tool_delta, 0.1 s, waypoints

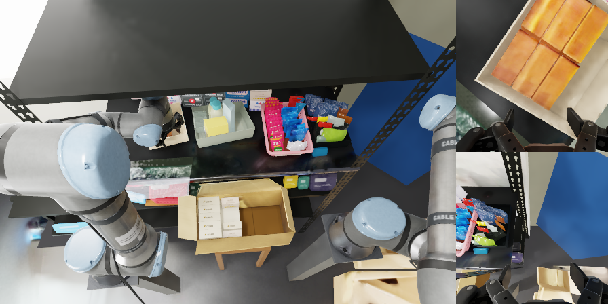R 601 650 509, -3 87 48, 99 -2 11, 87. L -245 922 601, -1 100 9, 66 -6 75, 79. Camera 967, -2 86 50, 100 2 0

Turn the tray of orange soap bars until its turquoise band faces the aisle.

L503497524501500518499
